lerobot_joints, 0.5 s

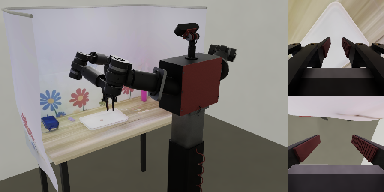R joints -76 33 110 -108 80 120 -50, 447 -439 140, 1 1 -100, 100 -1 1, 86. L joints -9 63 9 -71 -104 68 -16, 542 133 73, 5 -7 -100, -76 -65 0, 33. Camera -1043 1142 848, 72 -60 -34, -64 -77 0
{"right_j1.pos": -75.7, "right_j2.pos": 33.3, "right_j3.pos": 109.9, "right_j4.pos": -108.0, "right_j5.pos": 79.8, "right_j6.pos": 120.3, "right_j7.pos": -49.9, "right_grip.pos": 100, "left_j1.pos": -8.7, "left_j2.pos": 63.2, "left_j3.pos": 8.6, "left_j4.pos": -70.5, "left_j5.pos": -104.5, "left_j6.pos": 68.0, "left_j7.pos": -15.9, "left_grip.pos": 39}

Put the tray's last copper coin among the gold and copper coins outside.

{"right_j1.pos": -75.7, "right_j2.pos": 33.3, "right_j3.pos": 109.9, "right_j4.pos": -108.0, "right_j5.pos": 79.8, "right_j6.pos": 120.3, "right_j7.pos": -49.9, "right_grip.pos": 100, "left_j1.pos": -4.1, "left_j2.pos": 59.7, "left_j3.pos": 10.6, "left_j4.pos": -69.1, "left_j5.pos": -104.8, "left_j6.pos": 68.6, "left_j7.pos": -11.6, "left_grip.pos": 38}
